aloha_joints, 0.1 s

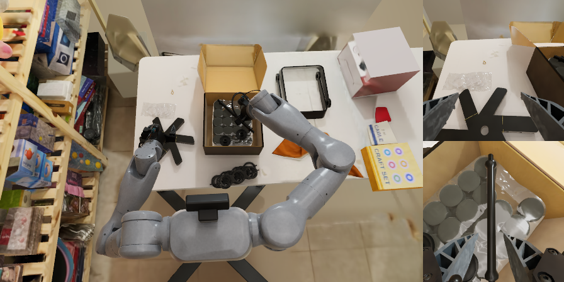R joints -7 -40 -7 -90 86 57 0, 504 -160 151, 27 23 -94, 64 -77 0, 33. L joints 96 -56 -81 -127 -52 52 29, 457 189 181, 81 -13 -58, -15 -99 1, 83. Camera -29 -16 1314, 34 0 -94, -5 -100 -2
[1.681, -0.981, -1.410, -2.210, -0.912, 0.900, 0.513, 1.00, -0.116, -0.692, -0.127, -1.564, 1.509, 0.990, -0.006, 0.40]

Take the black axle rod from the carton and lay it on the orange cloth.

[1.681, -0.981, -1.410, -2.210, -0.912, 0.900, 0.513, 1.00, -0.103, -0.722, -0.138, -1.541, 1.518, 0.996, -0.007, 0.39]
